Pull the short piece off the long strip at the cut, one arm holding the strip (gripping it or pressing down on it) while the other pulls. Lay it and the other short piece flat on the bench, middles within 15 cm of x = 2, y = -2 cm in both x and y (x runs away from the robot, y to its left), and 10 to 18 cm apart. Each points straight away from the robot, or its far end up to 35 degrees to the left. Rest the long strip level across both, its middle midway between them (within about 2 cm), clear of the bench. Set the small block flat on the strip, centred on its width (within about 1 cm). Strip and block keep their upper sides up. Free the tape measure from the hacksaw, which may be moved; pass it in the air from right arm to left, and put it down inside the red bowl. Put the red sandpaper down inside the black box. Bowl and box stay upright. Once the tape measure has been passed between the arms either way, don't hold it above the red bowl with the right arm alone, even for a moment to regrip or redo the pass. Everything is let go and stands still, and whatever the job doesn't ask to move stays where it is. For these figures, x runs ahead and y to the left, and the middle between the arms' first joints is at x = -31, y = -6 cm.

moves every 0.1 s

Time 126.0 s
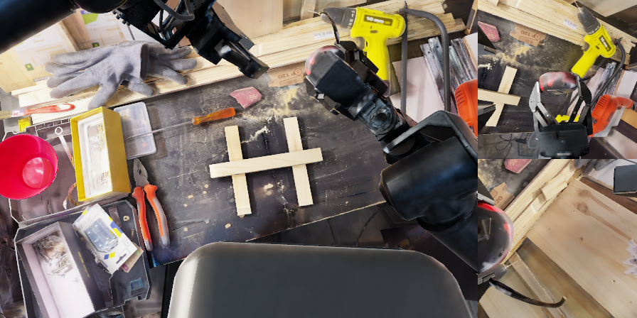C579 R535663325467555577563451561068e603641223 L507647319561579493537463415053e414593279

R436499477516501514490 L515520499
R453502482511501510490 L522530495
R469504486507501506490 L525534495
R485502493503500503490 L523530495
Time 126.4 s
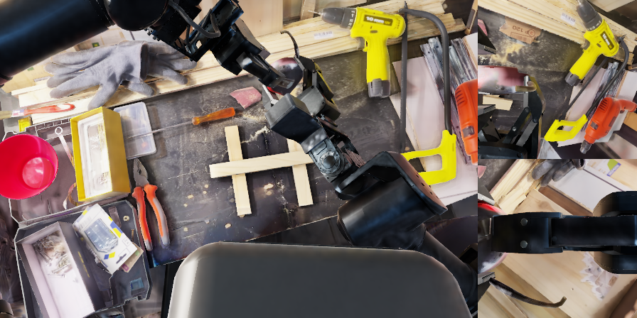C579 R519662321464537586569449551068e594648213 L515656318562579493537464415053e419597280

R494502496 L519525495
L510514497500500500460
L504507497500500500460
L501502499500500500460
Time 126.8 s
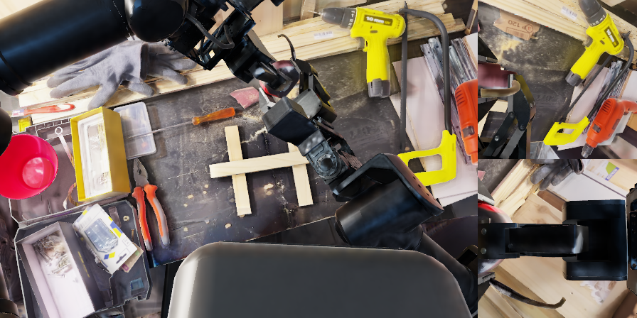C579 R517662320463537585569450552068e593648213 L519662318561579493537464415033e422601281

L502501498500500500467
L502501498500500500467
L501501498500500500467
L501501498
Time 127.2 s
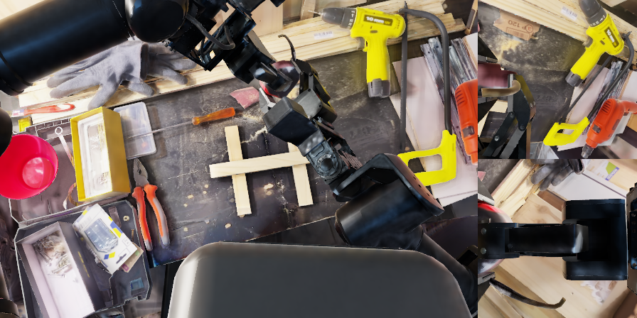C579 R517663320463537585569450552068e593648213 L519662317561579494538464415033e422601281

L501501499
hold
hold
R499499500500500500520
R499499500500500500520
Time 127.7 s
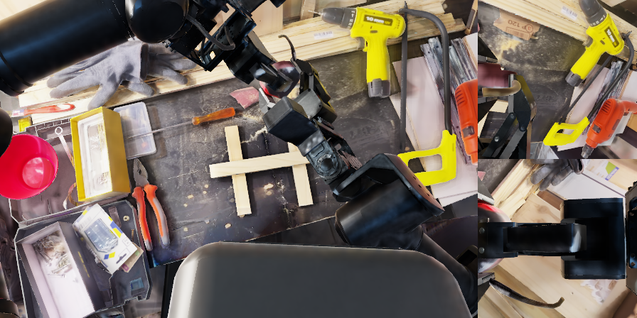C579 R517662320463537585569450552069e593648213 L519662317561579494538464415033e422601281

R499499500500500500517
R501503500500500499505 L500498501
R501503499 L500498501
R501503499 L500498501
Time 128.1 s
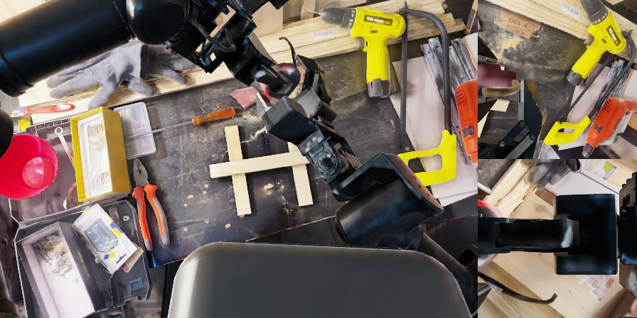C579 R517661320463536585569450552087e593648213 L519663317561579493537463415033e423601281

R500503499 L500498502
R504499491
R508494483
R518488473 L489497498
